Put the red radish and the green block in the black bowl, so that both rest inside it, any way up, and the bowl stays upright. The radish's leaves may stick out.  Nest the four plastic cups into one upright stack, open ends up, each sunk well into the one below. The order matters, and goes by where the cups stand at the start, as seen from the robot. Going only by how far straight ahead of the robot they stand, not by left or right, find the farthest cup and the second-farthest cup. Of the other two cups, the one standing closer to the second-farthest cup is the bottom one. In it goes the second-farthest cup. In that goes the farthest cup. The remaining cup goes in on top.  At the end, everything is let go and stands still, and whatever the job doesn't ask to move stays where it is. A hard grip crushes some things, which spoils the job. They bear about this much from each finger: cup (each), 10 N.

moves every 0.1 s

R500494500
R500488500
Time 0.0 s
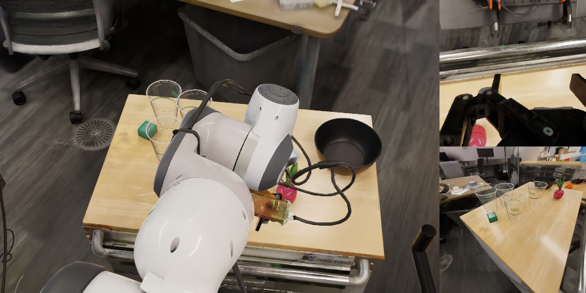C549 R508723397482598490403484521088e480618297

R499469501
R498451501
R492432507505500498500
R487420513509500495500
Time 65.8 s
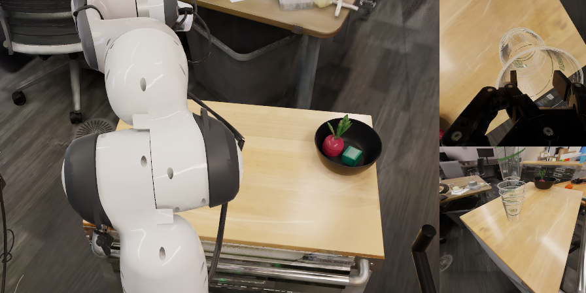C549 R464692471500600501434499575051e480617351

R500496498
R500497498
hold
hold
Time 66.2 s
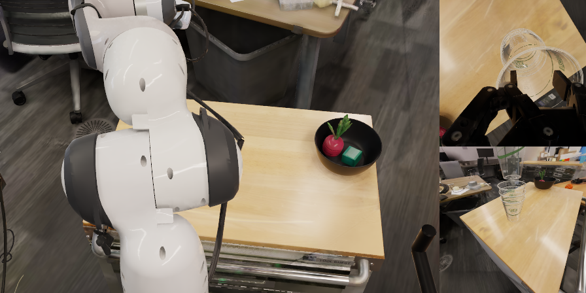C549 R464691470500600500435500576051e480617351

hold
hold
hold
hold
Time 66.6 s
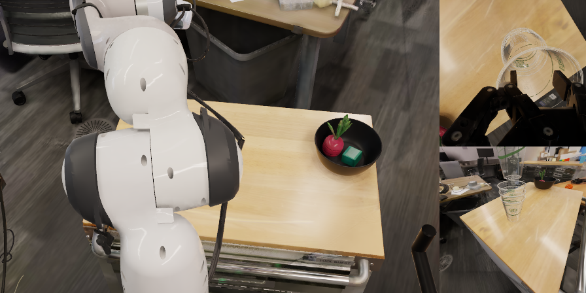C549 R464691470500600500435500576051e480617351

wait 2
R500507499
R501514499
R501534498
R501552498
R501561499
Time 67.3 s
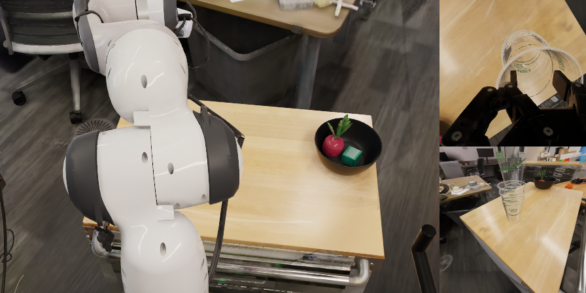C549 R464699470500600498435501576051e480618352

R501563499
R501552499
R501542499
R501530499
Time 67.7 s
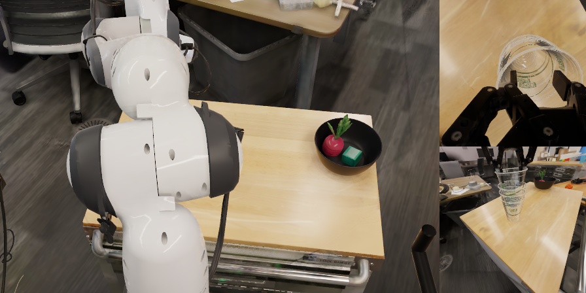C549 R464714470500600497435502576051e480619356

R501523498
R501515498
R501509499
R501505499
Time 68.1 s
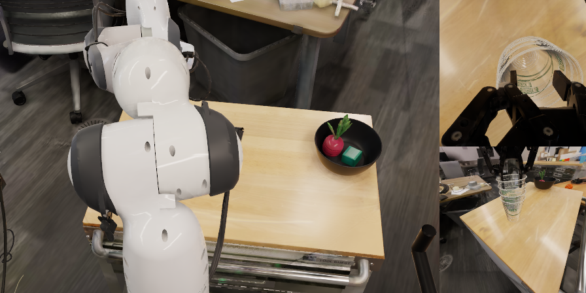C549 R464718470500600498434502575051e480619356

R501505498
R501505498
R501505498
R502504497
R502504497
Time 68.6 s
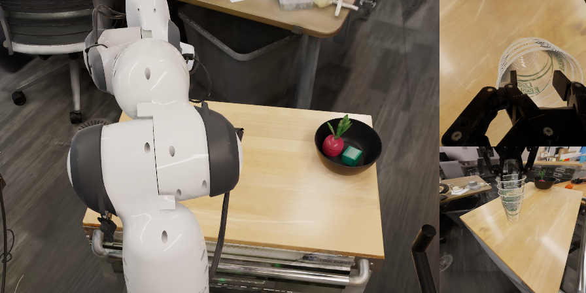C549 R464719471500600500435500576051e480619356

R501504497
R501504497
R501503497
R501503498
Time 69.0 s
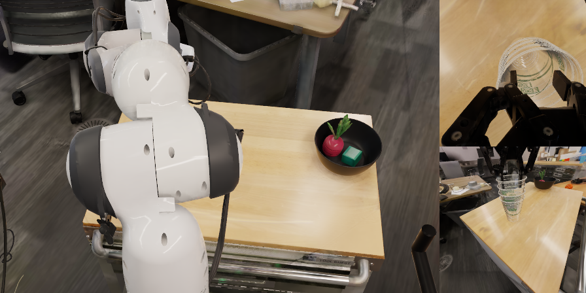C549 R464719470500600501435500576051e480619355

R501503498
R501503498
R501503498499500500492
R501503498499500500492
R501502498499500500493
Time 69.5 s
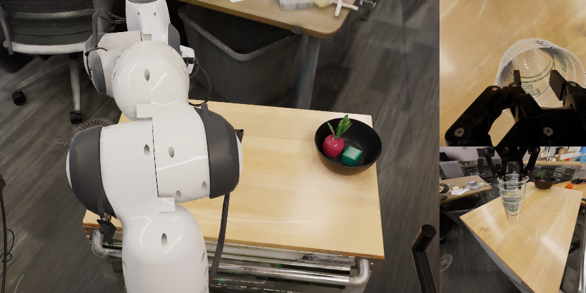C549 R464720469500600500435500576043e480619355

R501498501
R501490503500500500493
R500484503500500500493
R500466503500500500493
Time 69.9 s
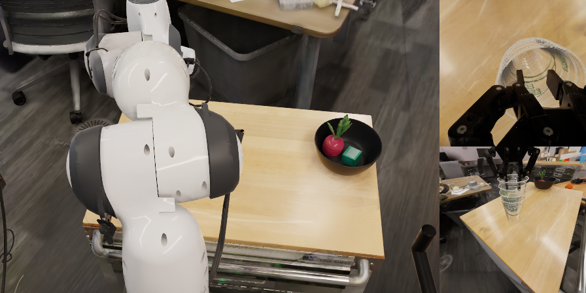C549 R465719470500600500435500576036e480618355

R501449501
R511431498
R521420496
R540425494
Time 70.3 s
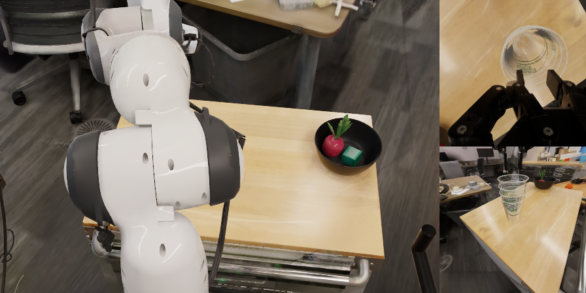C549 R468703470501600501436500577036e481617351

R555435492
R564452491498498502540
R566465491498497502540
R555475492498497502540
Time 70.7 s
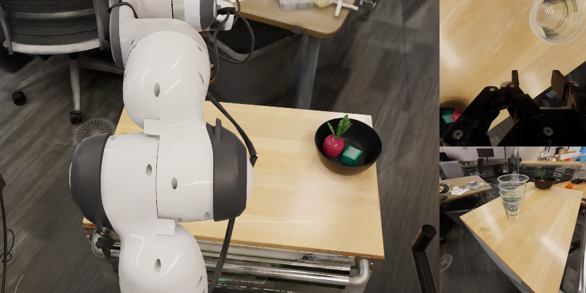C549 R489690469503600502437500578052e483616347

R543479493498497503540
R527483495498497503531
R515485496498497503522
R504488497498497503513
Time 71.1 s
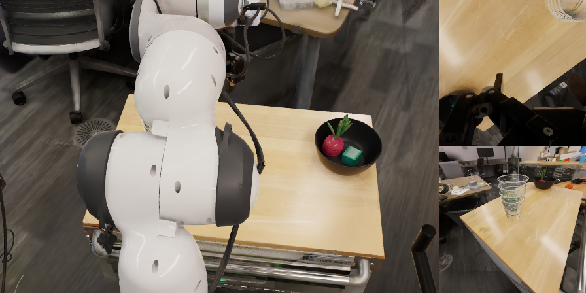C549 R500687467503600501437501578086e485616347

R498490498498497503500
R495491498498497503500
R495492498498497503500
R495492499498497503500
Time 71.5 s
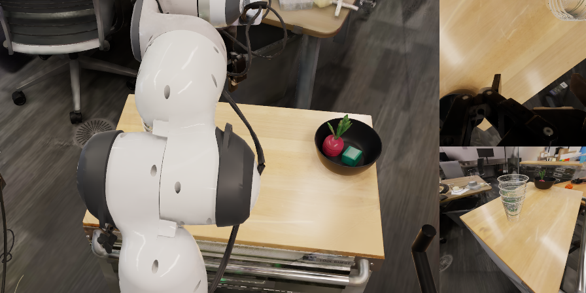C549 R500686467503600501437501577088e485616347

R495492499499497503500
R495493500499498503500
R496496501499498503500
R498499501
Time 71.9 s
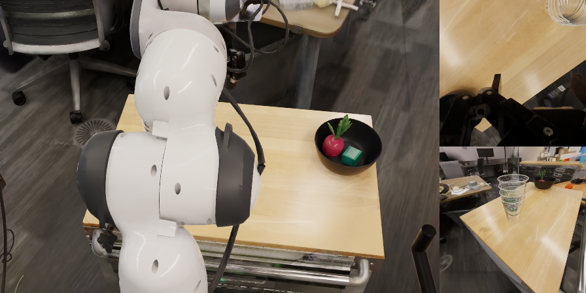C549 R499684466501600500435501576088e485616347

R499501502
R500502502
R500502501
hold
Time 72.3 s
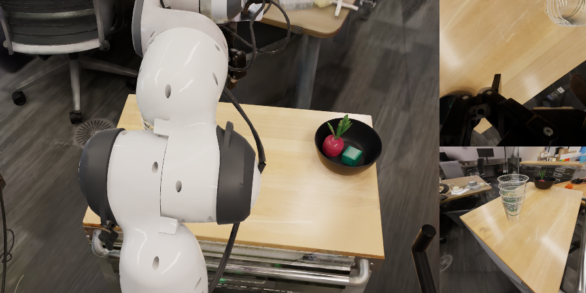C549 R499685467500600499434500575088e485616348

hold
hold
hold
hold
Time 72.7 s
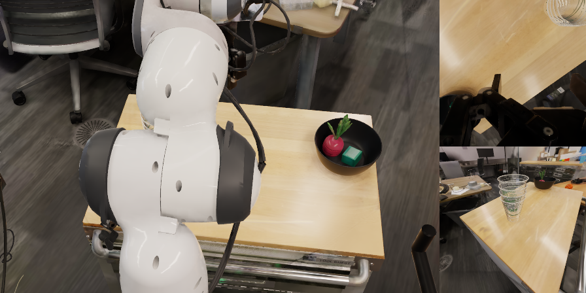C549 R499685467500600499434500575088e485616348

hold
hold
hold
hold
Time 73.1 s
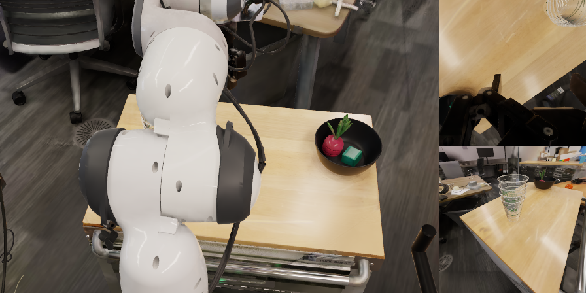C549 R499685467500600499434500575088e485616348

hold
hold
hold
hold
